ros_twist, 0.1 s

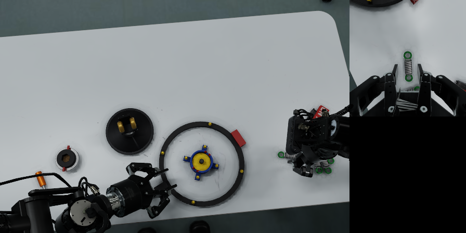R 313 -322 36, 5 15 -99, 95 -30 0, 41. L 285 15 76, 28 -74 -61, 94 35 1, 41. Camera 159 14 1044, 28 -4 -96, -13 -99 0

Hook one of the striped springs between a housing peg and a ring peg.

right_twist: {linear: {x: 0.005, y: -0.007, z: -0.004}, angular: {x: 0.01, y: 0.01, z: 0.11}}
right_gripper: {position: 0.040}
left_twist: {linear: {x: -0.019, y: 0.032, z: -0.035}, angular: {x: -0.06, y: 0.02, z: 0.08}}
left_gripper: {position: 0.042}
